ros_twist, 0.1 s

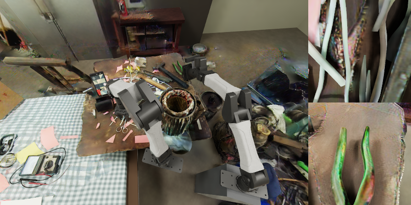R 583 163 19, 65 51 -56, 62 -79 0, 47. L 152 458 20, 0 1 -100, 7 -100 -1, 31. Camera -122 191 728, 51 15 -84, 27 -96 -1

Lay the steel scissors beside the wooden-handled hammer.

right_twist: {linear: {x: -0.001, y: 0.000, z: 0.023}, angular: {x: 0.00, y: -0.03, z: 0.01}}
right_gripper: {position: 0.046}
left_twist: {linear: {x: 0.001, y: 0.001, z: 0.007}, angular: {x: 0.00, y: 0.00, z: 0.00}}
left_gripper: {position: 0.032}
